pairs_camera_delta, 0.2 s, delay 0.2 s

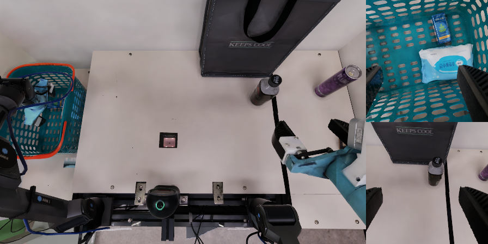R 256 10 381, -2 -58 81, 100 -4 -1, 94. L -529 -56 725, -33 12 94, 20 -96 20, 90. Camera 863, -1 -27 -96

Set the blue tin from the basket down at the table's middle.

L: position x=-34 y=-6 z=+51 rotation rx=-2.9 ry=-2.1 rz=-10.6 grip=-1
